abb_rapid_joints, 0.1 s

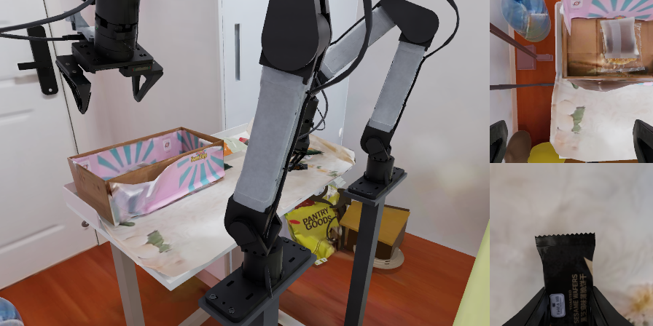R joints 16 78 35 -36 -5 -17, 219 -152 15, 16 13 -98, 56 -83 -2, 32. L joints 20 77 90 -79 9 19, 274 306 271, 43 0 -90, 0 -100 0, 98. Camera -276 573 401, 62 -68 -40, -74 -67 -1
T_ROB_R: MoveAbsJ [16.3,78.2,35.0,-35.6,-4.5,-17.1], vmax, fine, tool0;
T_ROB_R: g_MoveTo 32.0;
T_ROB_L: MoveAbsJ [20.2,77.0,90.3,-79.2,8.8,18.6], vmax, fine, tool0;
T_ROB_L: g_MoveTo 97.7;

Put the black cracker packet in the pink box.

T_ROB_R: MoveAbsJ [15.4,71.2,45.2,-51.1,-5.1,-22.2], vmax, fine, tool0;
T_ROB_R: g_MoveTo 27.3;
T_ROB_L: g_MoveTo 98.2;
